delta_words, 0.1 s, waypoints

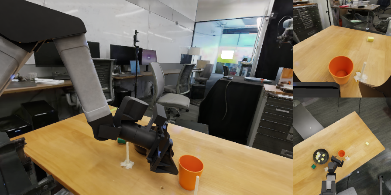R 98 314 368, 93 36 -1, -2 0 -100, 74. Camera 401, 2 29 96, 100 -6 0

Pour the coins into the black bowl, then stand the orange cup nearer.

R left 7 down 1 away 2 tipnear 1 tipleft 3
